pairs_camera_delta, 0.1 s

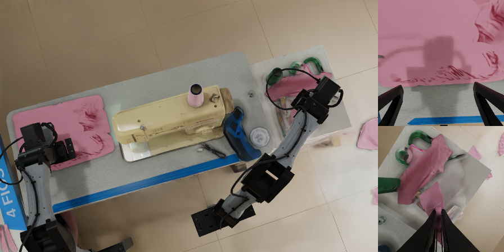R 398 -73 1399, 22 -13 97, 79 61 -10, 8. L -442 89 1399, -6 -1 100, 96 -29 5, 98. Camera 1487, 0 -17 -99

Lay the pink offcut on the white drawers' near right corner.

R: position x=+26 y=+1 z=+29 rotation rx=-0.3 ry=-1.2 rz=-2.3 grip=-8 | L: position x=+0 y=+0 z=+0 rotation rx=+0.1 ry=+0.1 rz=+0.1
